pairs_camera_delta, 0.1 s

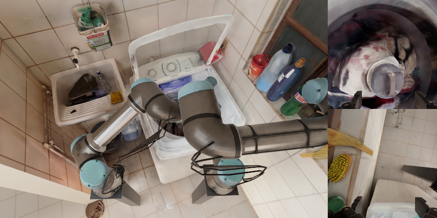R 605 72 799, 3 52 85, -85 46 -25, 88. L 205 -27 1411, -29 46 84, -95 -8 -29, 87. Camera 962, -2 -52 -85

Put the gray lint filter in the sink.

R: position x=+0 y=+0 z=+0 rotation rx=+0.0 ry=-0.1 rz=+0.1 | L: position x=-5 y=+20 z=+56 rotation rx=-4.2 ry=-5.7 rz=+2.9 grip=+1
